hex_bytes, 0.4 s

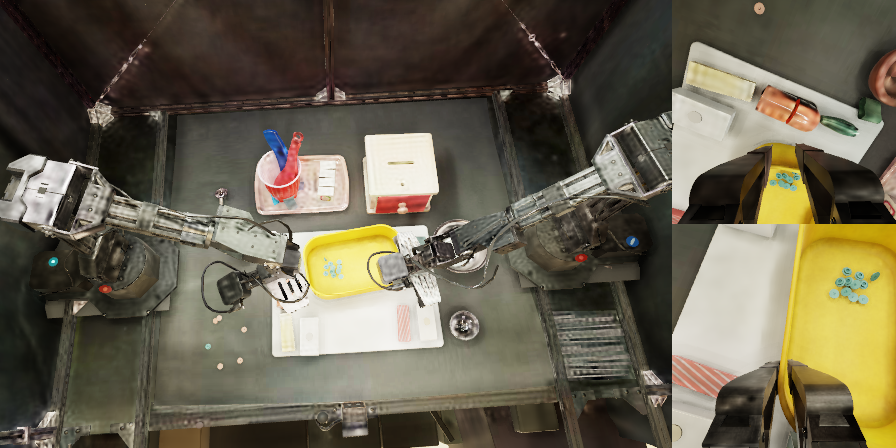R 105 925 220, -53 83 -16, -32 -2 95, 5. L -99 878 215, -3 100 1, -44 -2 90, 19. Camera 976, -1 93 36, 100 1 0

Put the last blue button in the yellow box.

800800800800800800FFFA3A7BD7F880E807856AA7
